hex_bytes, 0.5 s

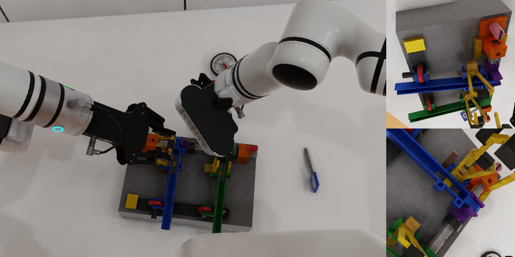R 11 660 354, -32 90 28, -55 -42 72, 17. L -45 585 249, 71 70 1, 18 -20 96, 29. Camera 753, 0 91 43, 100 0 0

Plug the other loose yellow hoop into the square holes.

800800800800800800BB68BE7DC9258397C974CFFF
